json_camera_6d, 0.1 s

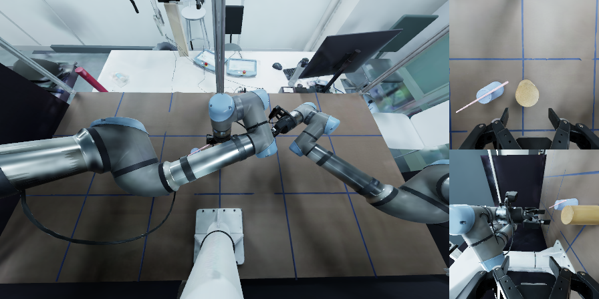R 179 -45 580, -82 53 -23, -4 35 94, 87. L -13 -20 660, -1 35 94, 100 0 1, 88. Camera 818, 1 -35 -94
{"right": {"position": [0.179, -0.045, 0.580], "rotation": [-0.574, -0.773, 0.268, -0.038, 0.352, 0.935], "gripper": 0.087}, "left": {"position": [-0.013, -0.020, 0.660], "rotation": [-0.001, -0.937, 0.349, 1.000, 0.004, 0.013], "gripper": 0.088}}

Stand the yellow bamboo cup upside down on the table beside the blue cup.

{"right": {"position": [0.179, -0.045, 0.580], "rotation": [-0.574, -0.774, 0.268, -0.039, 0.353, 0.935], "gripper": 0.088}, "left": {"position": [-0.012, -0.022, 0.658], "rotation": [0.001, -0.938, 0.348, 1.000, 0.004, 0.010], "gripper": 0.088}}
